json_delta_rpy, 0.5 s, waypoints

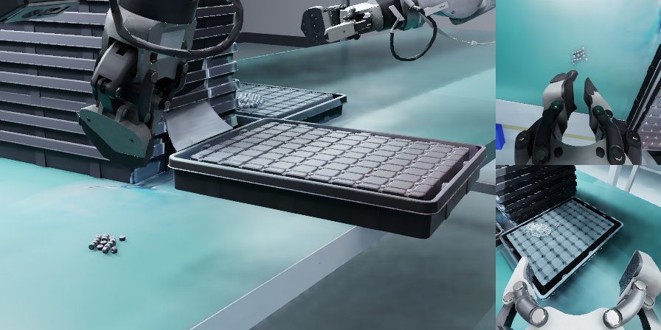R 260 -342 123, 93 26 -24, 27 -96 2, 121. L 420 252 89, 28 -10 -96, -34 -94 0, 8. Camera 288 767 233, 6 -96 -29, -100 -7 0

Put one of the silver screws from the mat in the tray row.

{"left": {"position": {"x": -10.0, "y": -9.3, "z": -58.7}, "rotation": {"roll": 0.4, "pitch": -0.1, "yaw": -5.0}}}
